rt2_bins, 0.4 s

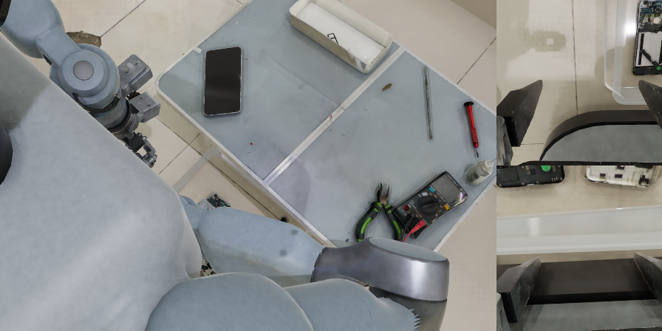R 54 -17 70, -19 1 -98, -3 -100 0, 84. L 177 181 222, 5 0 -100, -3 -100 0, 83. Camera 33 -239 1126, 28 24 -93, 66 -75 0

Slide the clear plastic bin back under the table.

0 149 128 127 128 114 129 43 128 128 128 128 128 128 41
